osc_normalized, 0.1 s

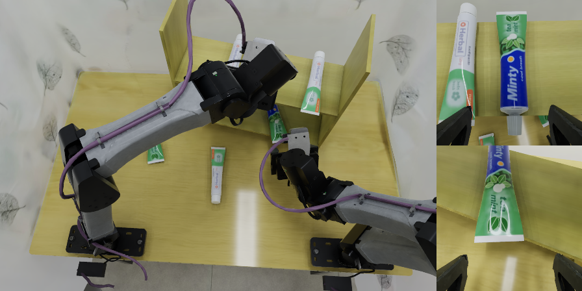R 259 -155 92, 82 13 -55, 18 -98 4, 69. L 320 -42 302, 70 -15 -69, -22 -98 0, 61. Camera -102 2 893, 41 4 -91, 5 -100 -2

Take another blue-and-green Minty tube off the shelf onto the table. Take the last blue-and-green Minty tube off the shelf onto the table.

[0.000, 0.000, 0.000, 0.000, 0.000, 0.000, -0.55, 0.008, -0.001, -0.004, 0.000, 0.000, 0.000, -0.35]
